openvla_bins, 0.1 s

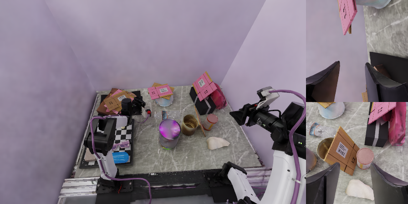R 385 42 565, -29 -47 83, 95 -27 18, 48. L -86 -15 919, 60 -41 69, -8 82 56, 40. Camera 826, -3 -63 -78

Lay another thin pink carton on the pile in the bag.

128 128 128 128 128 128 138 131 129 131 130 131 131 116
